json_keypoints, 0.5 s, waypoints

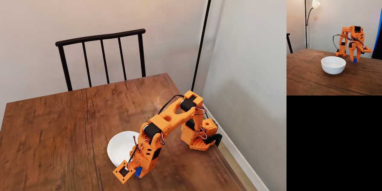R 237 93 84, 24 9 -97, -41 91 -2, 18. Camera 316 393 648, -23 -71 -67, -95 31 0
{"arm": {"points": [207.9, 82.9, 200.1, 244.5, 75.9, 84.5, 229.1, 110.6, 83.7]}}

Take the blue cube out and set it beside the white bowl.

{"arm": {"points": [200.8, 106.2, 135.9, 235.3, 110.9, 20.6, 225.7, 128.4, 20.2]}}
